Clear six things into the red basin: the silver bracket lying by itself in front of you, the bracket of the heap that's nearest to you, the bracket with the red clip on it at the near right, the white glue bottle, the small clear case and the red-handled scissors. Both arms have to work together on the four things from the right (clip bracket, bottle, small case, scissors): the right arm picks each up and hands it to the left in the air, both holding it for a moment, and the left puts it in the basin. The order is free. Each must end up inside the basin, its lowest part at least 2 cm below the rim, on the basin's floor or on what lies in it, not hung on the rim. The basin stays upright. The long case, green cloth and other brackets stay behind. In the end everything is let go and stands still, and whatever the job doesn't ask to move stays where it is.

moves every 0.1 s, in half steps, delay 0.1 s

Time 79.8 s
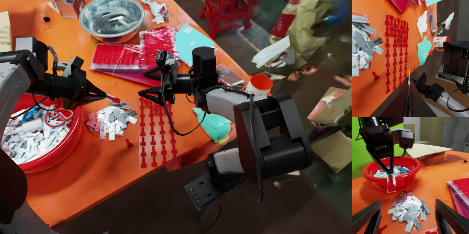C557 R474627364401511511511503599072 L447630356569566531565426513002

R606518507457522460517 L391468490505444487499
R588516494463516468508 L392494495502438484499
R555518479469508477500 L387528504502436484499
R522526471472498487500 L381544513502434484499
R503526472479496494500 L376558515505432487499
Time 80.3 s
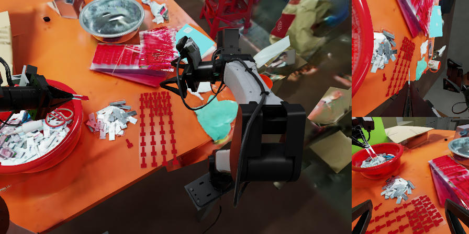C557 R492625371409533524529511595098 L424627352556561555549421537002

R500512484486496498500 L371564518507430489499
R498502491491496502500 L367568519510430492499
R498500493493496502500 L361568520510428494499
R497496497495498503500 L377576520511438499499
R498494499 L395588522510448501499
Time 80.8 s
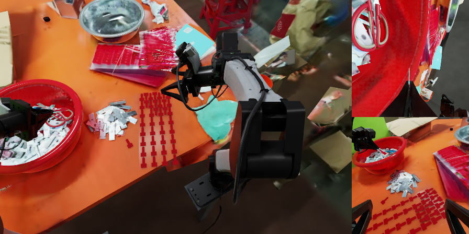C557 R493628368409537520528517594098 L402643350535559573520419555002

R498492499 L429592521510468503499
R498494499 L452588519507480504499
R498494499 L465562516506488508499
R498496499 L472540513508492510499
L475524510508494510499
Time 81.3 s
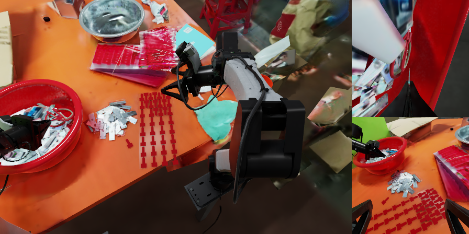C557 R493628368409537520528518594098 L394659352524557578510418557002

L480520505504494507499
L483520502501494504499
L485520500499494504499
L486522498499494502499
L486522498
